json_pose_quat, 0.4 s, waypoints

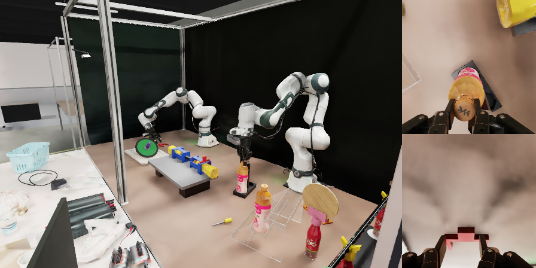R 366 -817 30, -24 67 -71, -94 -35 -1, 48. L 355 352 213, 1 0 -100, -22 -97 0, 30. Camera 1284 1222 755, -56 -78 -28, -82 58 0
{"right": {"position": [0.366, -0.817, 0.030], "rotation": [0.222, -0.759, 0.526, 0.313], "gripper": 0.048}, "left": {"position": [0.355, 0.352, 0.213], "rotation": [0.001, 0.994, -0.112, 0.003], "gripper": 0.030}}

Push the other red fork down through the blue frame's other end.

{"right": {"position": [0.358, -0.808, 0.020], "rotation": [0.218, -0.759, 0.527, 0.313]}, "left": {"position": [0.353, 0.353, 0.211], "rotation": [-0.001, 0.994, -0.113, 0.002], "gripper": 0.000}}
